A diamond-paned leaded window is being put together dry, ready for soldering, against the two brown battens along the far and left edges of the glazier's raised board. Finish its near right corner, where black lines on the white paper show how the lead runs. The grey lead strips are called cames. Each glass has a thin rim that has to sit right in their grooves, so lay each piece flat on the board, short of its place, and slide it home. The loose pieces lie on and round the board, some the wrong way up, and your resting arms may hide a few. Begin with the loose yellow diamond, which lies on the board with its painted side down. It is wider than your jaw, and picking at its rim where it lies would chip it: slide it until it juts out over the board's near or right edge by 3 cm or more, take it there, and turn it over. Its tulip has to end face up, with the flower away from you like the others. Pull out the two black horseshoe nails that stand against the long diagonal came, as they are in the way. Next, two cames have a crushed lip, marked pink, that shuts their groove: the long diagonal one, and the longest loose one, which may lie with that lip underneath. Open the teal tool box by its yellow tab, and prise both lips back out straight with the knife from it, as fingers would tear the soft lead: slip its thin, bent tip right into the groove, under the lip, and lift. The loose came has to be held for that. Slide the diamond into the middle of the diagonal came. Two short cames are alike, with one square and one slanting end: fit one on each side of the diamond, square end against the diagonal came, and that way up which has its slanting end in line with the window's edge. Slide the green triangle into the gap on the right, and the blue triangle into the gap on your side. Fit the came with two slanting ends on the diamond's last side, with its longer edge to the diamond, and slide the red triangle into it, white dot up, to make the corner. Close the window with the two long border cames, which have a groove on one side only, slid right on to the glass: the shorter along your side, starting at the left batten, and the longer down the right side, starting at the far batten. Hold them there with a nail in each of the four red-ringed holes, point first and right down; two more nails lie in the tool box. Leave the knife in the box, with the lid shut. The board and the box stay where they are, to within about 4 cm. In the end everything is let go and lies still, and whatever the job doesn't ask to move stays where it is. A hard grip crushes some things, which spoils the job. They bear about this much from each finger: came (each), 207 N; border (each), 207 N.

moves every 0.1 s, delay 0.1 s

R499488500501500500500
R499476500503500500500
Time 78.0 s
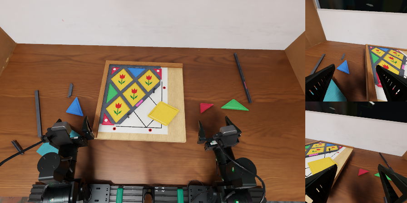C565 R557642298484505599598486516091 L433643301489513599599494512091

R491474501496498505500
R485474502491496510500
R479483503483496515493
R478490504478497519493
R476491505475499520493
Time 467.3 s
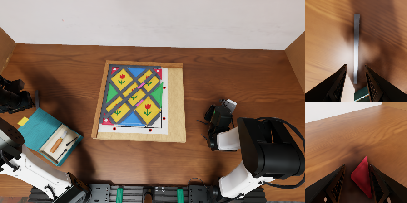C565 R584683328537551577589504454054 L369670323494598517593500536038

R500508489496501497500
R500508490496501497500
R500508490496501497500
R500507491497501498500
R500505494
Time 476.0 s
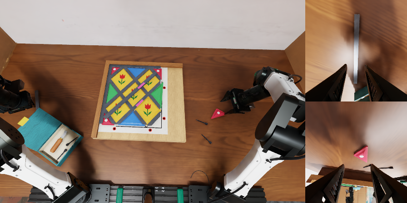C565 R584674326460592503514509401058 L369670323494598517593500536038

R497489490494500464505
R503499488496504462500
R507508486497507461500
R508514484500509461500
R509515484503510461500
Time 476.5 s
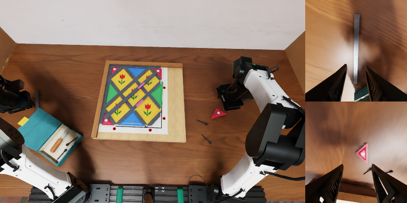C565 R580670328505600506520505402062 L369670323494598517593500536038

R510510484501509472500
R512506484498507482500
R511504488498505491500
R508504489498503495500
R504505489497502497500
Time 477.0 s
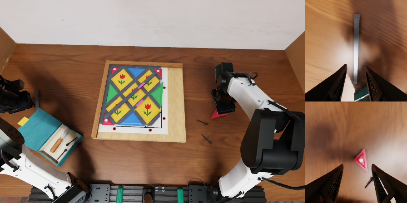C565 R582672326532594509516504401062 L369670323494598517593500536038

R502506489496502498500
R502506492497502499500
R501505494
R500504495
R499503497
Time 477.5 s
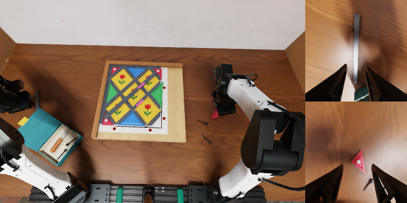C565 R583673324535594507514503401062 L369670323494598517593500536038

R499502498
R500502499
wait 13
R499508500499493500500
R499515500499487500500
R498520500499485500500
R498517500499487500500
R498513500499490501500
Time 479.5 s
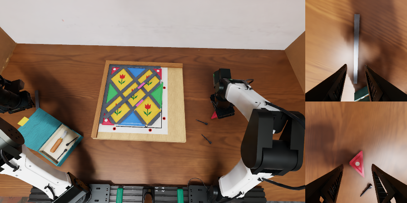C565 R582678323534593510523502403062 L369670323494598517593500536038

R498511501499493501500
R499511502500496501500
R499510502
R499507501
R499507502
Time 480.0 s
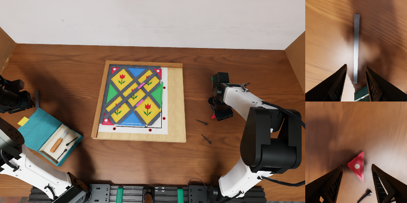C565 R582682323534593511529500404062 L369670323494598517593500536038

R499508503
R499508502
R499506501
R499503502
R499501502
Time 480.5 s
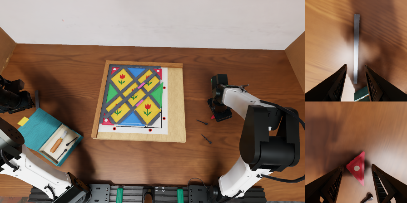C565 R582685323534593511529500404062 L369670323494598517593500536038

R499501502
R499501502
R499501502
hold
R500500501500500500492
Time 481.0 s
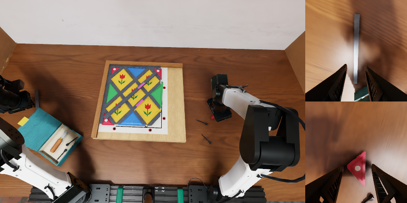C565 R582685323533594512530501405062 L369670323494598517593500536038

R501500500500500500492
R501500500500500500484
R501500501500500500484
R501500500500500500484
R501500501500500500484
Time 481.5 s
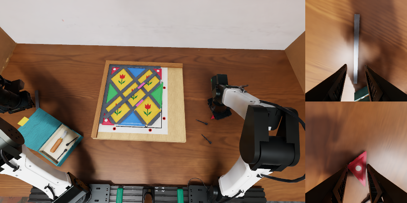C565 R582685323533594512530501405041 L369670323494598517593500536038

R501499501500500500484
R501499500500500500492
R500484501505500500492
R501469501510500500492
R496449500509494500490
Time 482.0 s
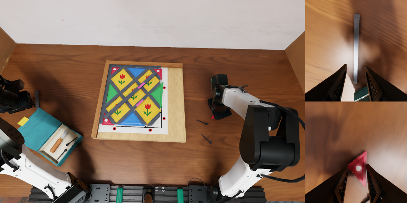C565 R582685323533594512530501405039 L369670323494598517593500536038

R492432502507488500490
R485426503501479500490
R480423510500473500490
R474437510498465501490
R468453508496458501490
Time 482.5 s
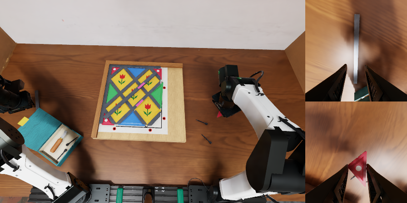C565 R579663320529595514547499412039 L369670323494598517593500536038

R465471503493453502490
R463480501492450502490
R462483499493448503490
R461483498493447503490
R461483498494447504490
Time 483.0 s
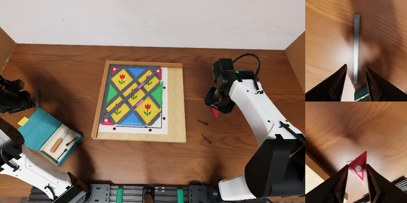C565 R566658317516598511590490458039 L369670323494598517593500536038

R461483498495446504490
R461484497496446505490
R460485496496446506490
R460486495496446506490
R460487494497446507490
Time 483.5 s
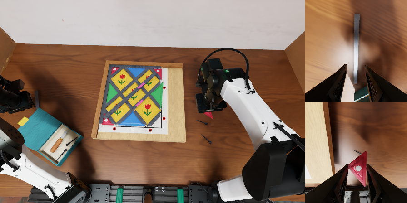C565 R556656314506600507598493516039 L369670323494598517593500536038

R460489493497446508490
R460490492497446508490
R460491492497445509490
R459492491497445510490
R460492490498445511490
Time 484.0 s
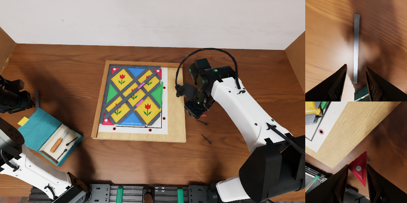C565 R544655310496600499568504573039 L369670323494598517593500536038

R459492489499445511490
R460492488499446512490
R460492488499446513490
R460492487500446515490
R460491486500446516490
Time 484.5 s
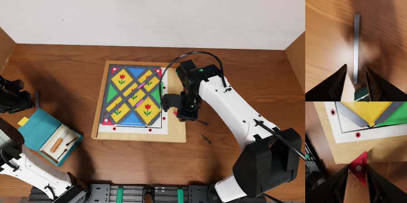C565 R532655306489599489508512599039 L369670323494598517593500536038

R460493485500447517490
R460496485501447518490
R460507483501447519490
R460515482501447519490
R471512485500462515490
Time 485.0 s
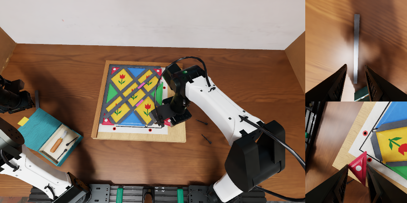C565 R520658302483596478445509583039 L369670323494598517593500536038

R483506487499477510490
R490500491499489506490
R491498493499494504490
R492498493499496503490
R492498493498497503490
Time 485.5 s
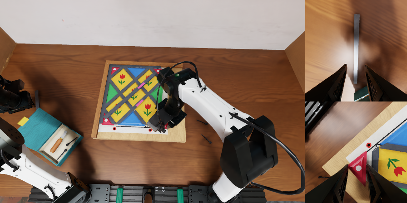C565 R516661300481595474426503567039 L369670323494598517593500536038

R494498494498498502490
R497498496
R498499498
hold
hold
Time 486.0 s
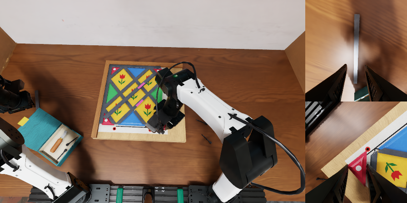C565 R514660299479594473424502565039 L369670323494598517593500536038

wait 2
R501504501
R501508501
R501511500
R502510499
R502509499
R502510500
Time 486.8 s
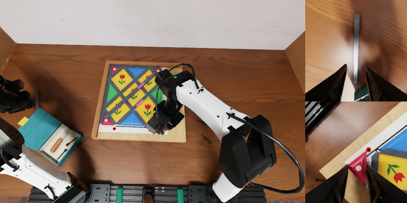C565 R514662299479594472424502565039 L369670323494598517593500536038

R502511500
R502512499
R502508500
R502505500
R502504500
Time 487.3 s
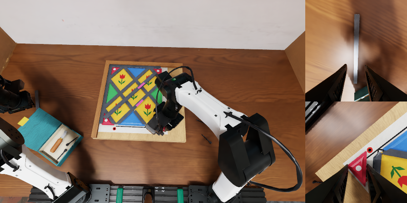C565 R514665299479594472424502565039 L369670323494598517593500536038

R502503500
R502503500
R502503500
R501502500
hold
hold
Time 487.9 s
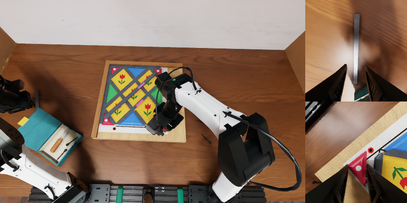C565 R514666299479594472424503565039 L369670323494598517593500536038

hold
R501500501501501500514
R501500501501501500511
R500498500505500505507
R500495500509500510500
R499492500512500514500
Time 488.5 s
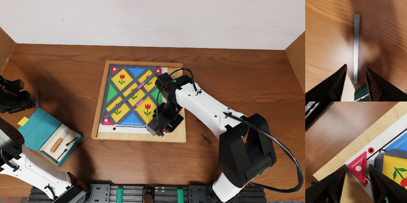C565 R514666299478594475424499565050 L369670323494598517593500536038

R499492500513500516500
R499491500513499517500
R498491500513499517500
R498493500508499512500
R498494500504499507500
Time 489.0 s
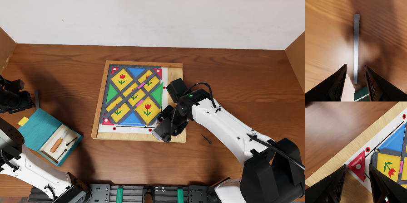C565 R514665299459591492427473563050 L369670323494598517593500536038

R498495499501499504500
R498496499501499504500
R499496499501499503500
R499496500501500503500
R499496500
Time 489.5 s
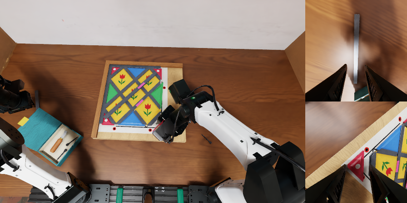C565 R514664299457590493427470562050 L369670323494598517593500536038

R499496500
R500496500
R500496501
R501497502
R501499502
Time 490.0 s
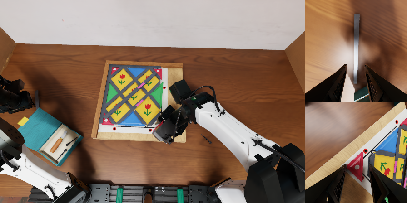C565 R513664298455589493428468561050 L369670323494598517593500536038

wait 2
R497500505
R493500508
R490500511
R488500513
R488501512
R488501511
R487501510
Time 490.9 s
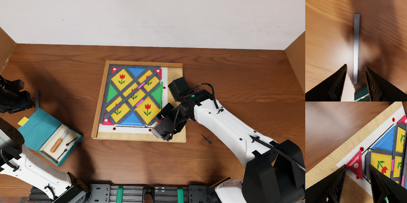C565 R512663301454589494429467562050 L369670323494598517593500536038

R486501510
R488501509
R490502507
R492502505
R493502504
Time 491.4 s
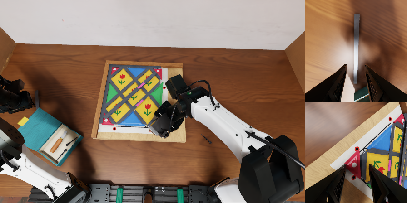C565 R510663303454589494429467562050 L369670323494598517593500536038

R493502504
R493502504
R495502503
R498502502
R499501502
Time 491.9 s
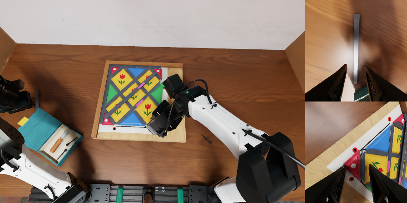C565 R508663304455589494428468562050 L369670323494598517593500536038

hold
hold
hold
hold
R498500502
R496500503
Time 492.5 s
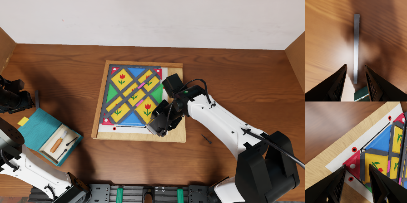C565 R508663304455589494428468562050 L369670323494598517593500536038

R497500503
R498500502
R498500501
R498500501
R498500501
R498500501
R498500501
R498500501
R498500501
R498500501
R503498497 L500511500494500498500
R509496492 L501522499489500496500
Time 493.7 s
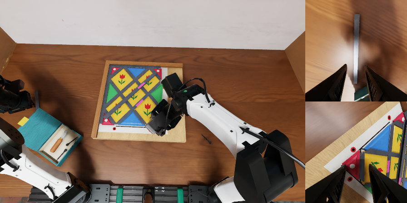C565 R508663304455589494428469562050 L370670323494598517593499536038

R508496493 L498530500487500496500
R508496492 L498532501487500497500
R508489491503499502500 L497522503492500500500
R508482491505499503500 L496513504496499502500
R509479491506499503500 L496506503
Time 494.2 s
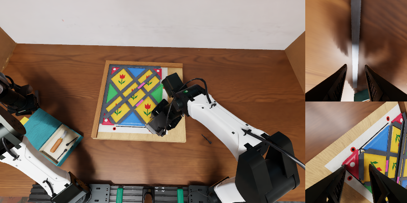C565 R508661304455589496429467562050 L370681322501600502593498536038

R509482491505499503500 L497505503
R509488490504499502500 L497506503
R509492490 L498506503
R509493491502500501500 L498507502
R509496491 L499509502
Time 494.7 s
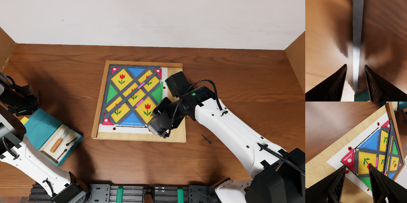C565 R508654304451587502430459558050 L370682322500600502593499536038

R509498492 L499512502
R508500492 L500514501
R508502492 L501512499
R508502492 L502510498
R508502492 L503509498
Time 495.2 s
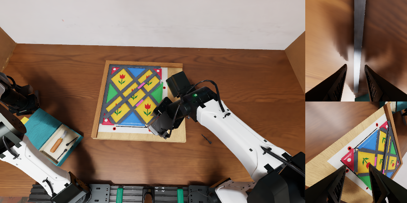C565 R508653303451587503430458558050 L369684323499600503593500536038

R507500495 L503509498
R505500497 L503509498
R503500498 L503509497
R501501499 L503508497
L501505498
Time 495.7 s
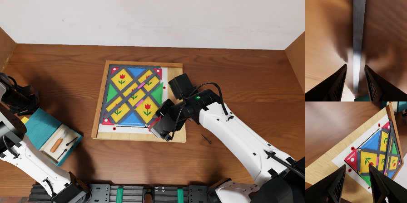C565 R510654302451587503430458558050 L369685323499600502593500536038

L500502499
hold
L500500500501500500492
L500499500501500500492
L500499500500500499484
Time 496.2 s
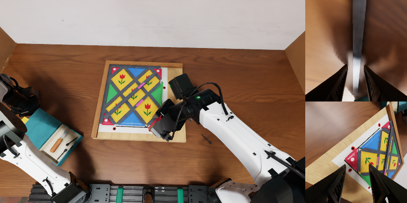C565 R510654302451587503430458558050 L370686322499600501593500537033

L500498501501500500484
L499498501501500500485
L499498501500500500489
L499498501500500500490
L499498501500501500494
